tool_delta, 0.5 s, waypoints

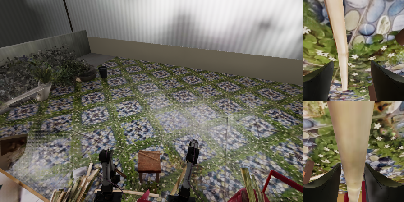R 408 1451 959, -1 100 -2, 83 0 -56, 38. L -333 1542 766, 0 100 6, 5 -6 100, 61. Camera 1649, 0 57 82, 100 0 0

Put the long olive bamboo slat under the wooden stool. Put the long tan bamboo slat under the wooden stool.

R500500500500500500462 L489464563509500500510
